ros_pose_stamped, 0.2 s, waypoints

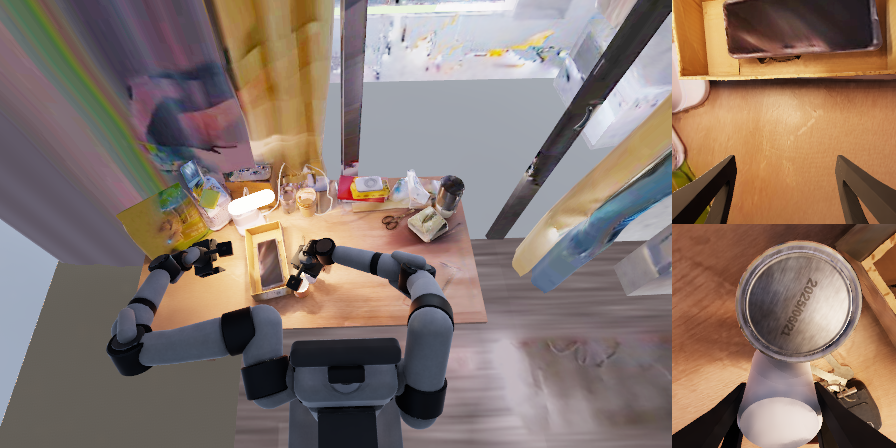R 411 101 65, 0 0 -100, 50 87 0, 41. L 419 384 163, 28 -37 -88, -96 -17 -23, 62. Camera -153 10 1344, 51 0 -86, -3 -100 -2
right_pose: {position: {x: 0.4112, y: 0.1013, z: 0.0645}, orientation: {x: 0.259, y: 0.966, z: -0.002, w: 0.001}}
right_gripper: {position: 0.0413}
left_pose: {position: {x: 0.4195, y: 0.3845, z: 0.1629}, orientation: {x: 0.727, y: -0.644, z: 0.235, w: 0.049}}
left_gripper: {position: 0.0624}

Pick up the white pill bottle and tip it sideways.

right_pose: {position: {x: 0.4116, y: 0.0939, z: 0.0726}, orientation: {x: 0.256, y: 0.967, z: -0.001, w: 0.000}}
right_gripper: {position: 0.0241}
left_pose: {position: {x: 0.4184, y: 0.3786, z: 0.1651}, orientation: {x: 0.732, y: -0.631, z: 0.247, w: 0.071}}
left_gripper: {position: 0.0721}
